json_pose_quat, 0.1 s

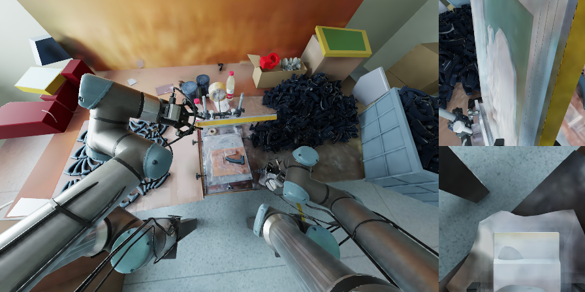R 277 -285 24, 0 0 -100, 64 77 0, 78. L 421 100 341, 25 -67 -69, -82 23 -53, 36. Camera 106 29 741, 46 -1 -89, -1 -100 0
{"right": {"position": [0.277, -0.285, 0.024], "rotation": [0.002, -0.339, -0.941, 0.000], "gripper": 0.078}, "left": {"position": [0.421, 0.100, 0.341], "rotation": [0.076, 0.486, -0.782, 0.383], "gripper": 0.036}}

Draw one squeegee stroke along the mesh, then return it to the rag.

{"right": {"position": [0.278, -0.285, 0.043], "rotation": [0.076, -0.338, -0.938, -0.029]}}
